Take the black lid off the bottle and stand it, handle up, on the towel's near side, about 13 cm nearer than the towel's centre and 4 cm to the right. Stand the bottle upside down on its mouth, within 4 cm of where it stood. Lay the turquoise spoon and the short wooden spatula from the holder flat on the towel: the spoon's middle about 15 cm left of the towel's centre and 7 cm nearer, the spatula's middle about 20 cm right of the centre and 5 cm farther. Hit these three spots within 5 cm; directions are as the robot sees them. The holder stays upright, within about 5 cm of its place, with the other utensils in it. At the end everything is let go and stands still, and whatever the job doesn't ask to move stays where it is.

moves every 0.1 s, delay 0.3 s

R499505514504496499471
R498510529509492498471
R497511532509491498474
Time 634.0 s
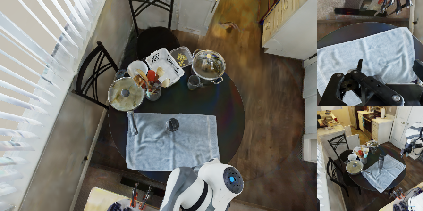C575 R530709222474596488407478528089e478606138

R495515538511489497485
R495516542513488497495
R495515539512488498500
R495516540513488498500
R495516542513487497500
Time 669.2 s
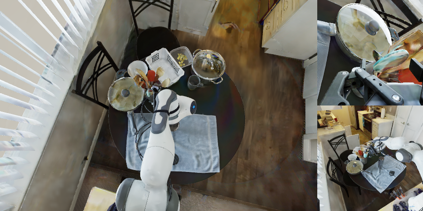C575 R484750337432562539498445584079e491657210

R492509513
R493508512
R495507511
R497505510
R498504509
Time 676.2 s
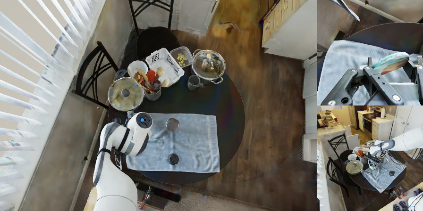C575 R454743272462592491481502598059e471617178

R487521480497498493490
R490524482500498490490
R494527483501497487490
R496530482502497484490
R500533483504496481490
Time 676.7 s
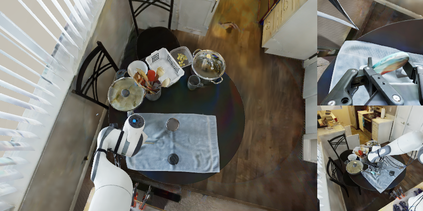C575 R451756264470593480479514597059e468620182

R505534486506496478490
R509532490508495476490
R511529493509494475490
R512526495510494476490
R511524496511494476490
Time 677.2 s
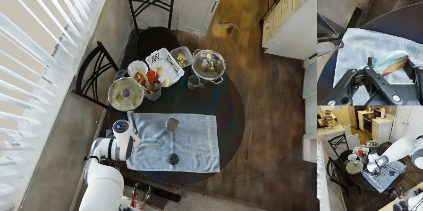C575 R452770258494598479479520596058e461623186

R511524497511494476490
R510525497511493477490
R510526497510493477490
R510527498510493477490
R506527500508494482490
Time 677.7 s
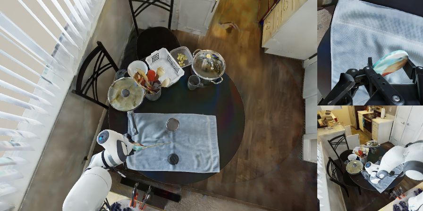C575 R460783256530595488479519596058e447631189

R501526503507495488490
R498523506505496493490
R498518507504497496490
R496509508503497498490
R493506507503497500490
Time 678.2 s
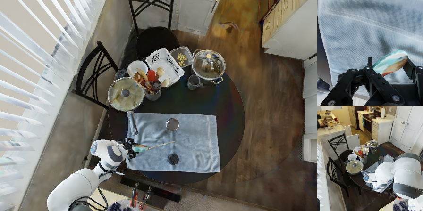C575 R465795253556583498478517596058e428643190

R491504506502498502490e501501501
R490504504502498503490e503499502
R489504503501498503490
R488506501500499504490
R488507501500499505490
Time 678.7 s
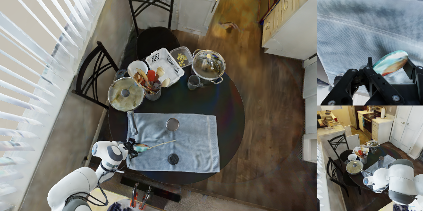C575 R467801254561580501478516596058e423651191

R488506501500499505490
R488503501500499505490
R488501501500499505490
R487499501500499505521
R487498500500500505521
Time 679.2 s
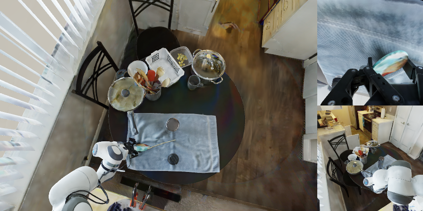C575 R468804254562579502477515596058e422654192

R487497500500500505521
R489497499500500505513
R492496498500500504500
R496495498
R499496496
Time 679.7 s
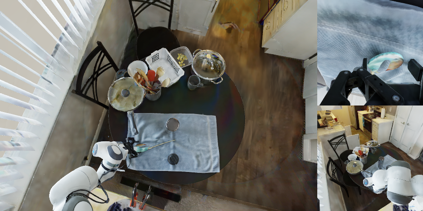C575 R466805255560580503476515596077e422654192

R500497495
R501499495
R501500496
R501500498
hold
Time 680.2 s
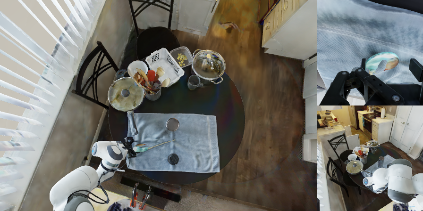C575 R464804255558581503477513596079e424652192

hold
hold
hold
hold
R495480502499500501500
R491461502499500503500
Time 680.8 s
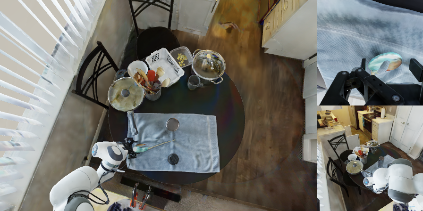C575 R464804254558582502476514596079e424651192

R488445505495499510500
R489435505491499516500
R491433505488500521500
R492436504486501524500
R492439503486501526500
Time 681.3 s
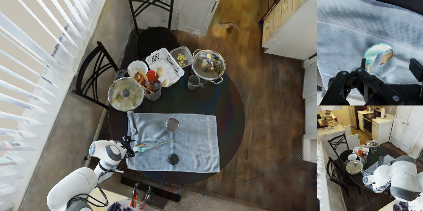C575 R461796257553585503472514595079e428645190

R489442503486500526500
R489447505488498526500
R488450510489497526500
R492456520492496527500
R495461529495496527500
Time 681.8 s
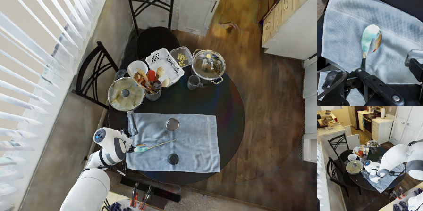C575 R459773263525596492466516593079e451626186

R501471536500496526500
R504479539503497524500
R503488533503497519500
R503495534504497517500
R503500538506497516500
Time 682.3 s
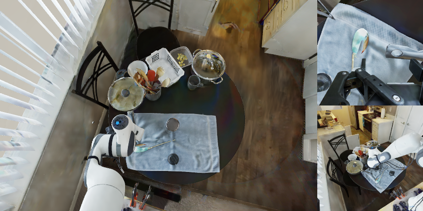C575 R460756273493599491456505590079e464620182

R503504539507498516500
R508508544509499515476
R511511548511499515476
R511513547512499514480
R512514549513500514490
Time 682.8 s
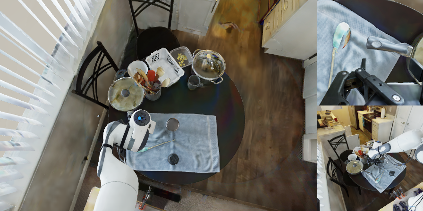C575 R465750285475597501452486587077e471621185

R512514551513500514500
R511513550513500514500
R512513552513500514500
R512513554514500515500
R511513552513500514500
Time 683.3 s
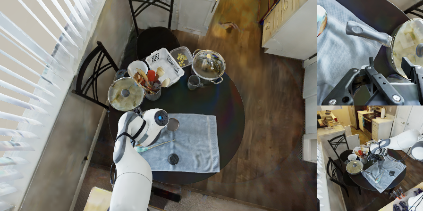C575 R472750300460590517453464581054e479626190

R512514553514500515500
R511513551513499515500
R509513548512499515500
R505512538509499513500
R502511533507499513500
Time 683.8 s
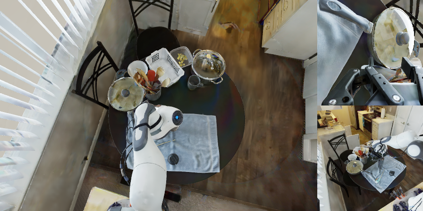C575 R479750315449580532457444571054e488634196

R499510529506499512500
R497509526505499511500
R497509523505500510500
R496510520504500510500
R496510517503500510500
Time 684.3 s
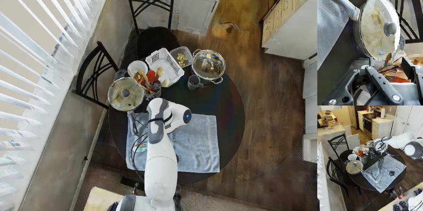C575 R485751326442571540461432563054e495643201

R496510516502500510500
R497510515502500509500
R496509515502499509500
R495510512501499508500
R493510509500500508500
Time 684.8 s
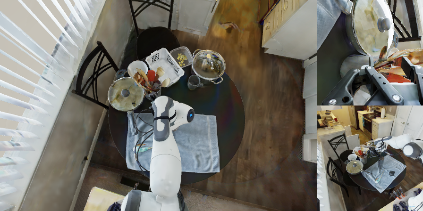C575 R486751331439566544464427558054e498648203

R492510506500500507500
R491510505499500507500
R492509504499500507500
R492509504499500506500
R494510503499501505500
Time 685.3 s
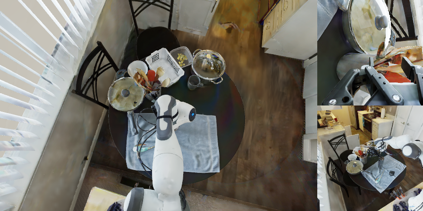C575 R487751333437564545465425556054e500651204

R496508503499501503500
R498504502
hold
R499497500
R499497499
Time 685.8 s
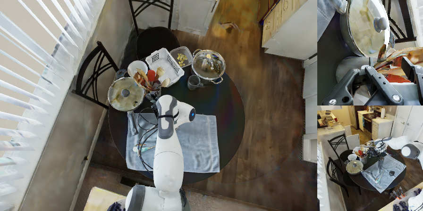C575 R485754334434560545469424557054e500653205

R499498498
R500499498
R500500498
R500500498
R500500498
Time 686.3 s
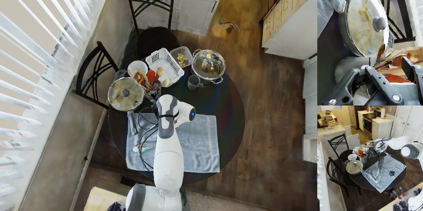C575 R485753335434560545469424557054e500654206

R500500498
R500500498
R493508503499500500489
R487515508498501501489
R487516509498501501492
R487519512
R491520515
R493519517499502500500
R496518518
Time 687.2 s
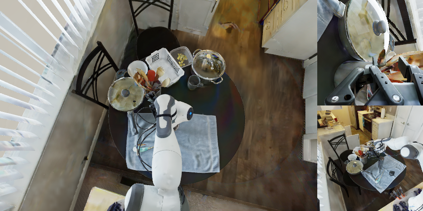C575 R481755335433560543470424558043e499655206

R497517517
R498516516
R499515515
R500515514500503498500
R500515514500503498500
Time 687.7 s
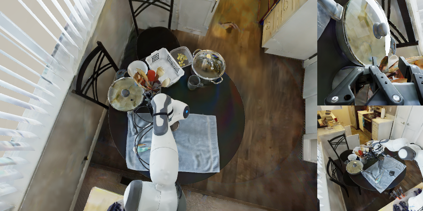C575 R477759337431559542471424559044e498659209

R501514513500502498500
R503512511
R505511510500502498500
R506510509500502498500
R506509508500502498500
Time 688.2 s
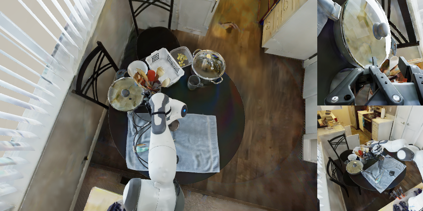C575 R474761339431559542471424559044e496662210

R506509508500502498460
R505509507500502498460
R503507505500501498460
R501504503500501499470
R500501501500500500480
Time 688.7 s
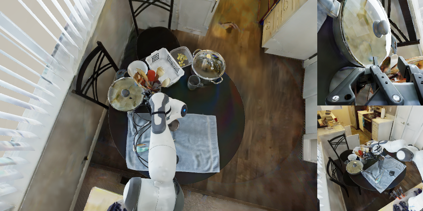C575 R475762340432559543471425559036e496664211

R500500500500500500484
R501500499500500500484
R501500499500500500484
hold
hold
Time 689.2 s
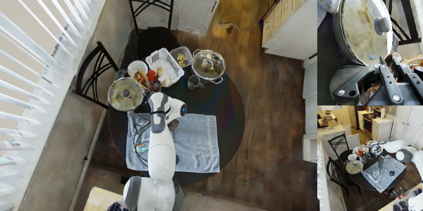C575 R475763342433560544471425559016e496665211

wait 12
R494495498
R487489496
R480478492
R474467487
R470457482
R468450478
R469448475
R470448474
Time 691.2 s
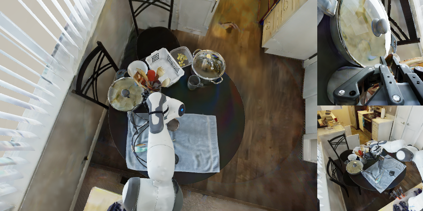C575 R473760342434560544471425559016e495662210

R471449473
R472450472
R473447472
R475444473
R479438474
